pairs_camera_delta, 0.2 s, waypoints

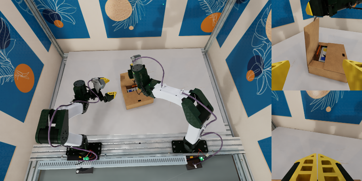R -12 -151 928, -26 -66 70, 96 -23 13, 0. L -150 -21 937, 85 -35 39, 50 74 -45, 92. Camera 956, -2 -50 -86

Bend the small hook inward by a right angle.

R: position x=-3 y=+16 z=+19 rotation rx=-1.7 ry=+1.0 rz=-1.5 | L: position x=+0 y=+1 z=+0 rotation rx=+0.1 ry=-0.3 rz=-0.3 grip=+1
